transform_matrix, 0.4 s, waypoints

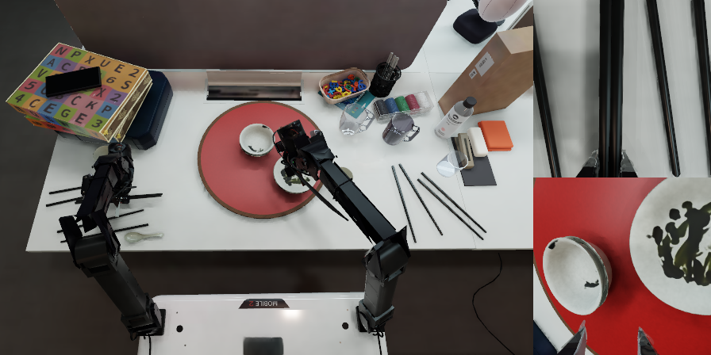R 436 -74 172, 48 15 -87, -78 -39 -50, 30. L 361 447 43, -3 42 -91, 100 7 0, 11. Camera 3 1 1024, 39 -2 -92, -2 -100 1
right matrix: 0.411 -0.778 0.476 0.436 -0.909 -0.387 0.153 -0.074 0.065 -0.495 -0.866 0.172; gripper: 0.030
left matrix: -0.066 0.997 -0.034 0.361 0.905 0.074 0.419 0.447 0.420 -0.003 -0.907 0.043; gripper: 0.011

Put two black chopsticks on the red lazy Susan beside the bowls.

right matrix: 0.565 -0.642 0.518 0.427 -0.807 -0.562 0.182 -0.132 0.174 -0.521 -0.836 0.159; gripper: 0.044
left matrix: 0.160 0.984 0.075 0.381 0.894 -0.177 0.412 0.386 0.419 0.001 -0.908 0.046; gripper: 0.000
